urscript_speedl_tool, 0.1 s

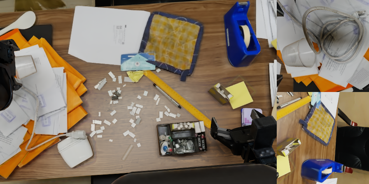R 258 752 102, -16 58 80, 98 0 19, 107. L -346 739 230, 0 99 12, -11 -12 99, 97. Camera 911, 0 98 21, 100 0 0

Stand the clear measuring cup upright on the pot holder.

speedl(in_tool([0.000, 0.000, 0.000, 0.00, 0.00, 0.00]), a=5) # right
rq_move(0) # right
speedl(in_tool([0.031, 0.041, 0.026, 0.19, -0.19, -0.42]), a=5) # left
rq_move(25) # left
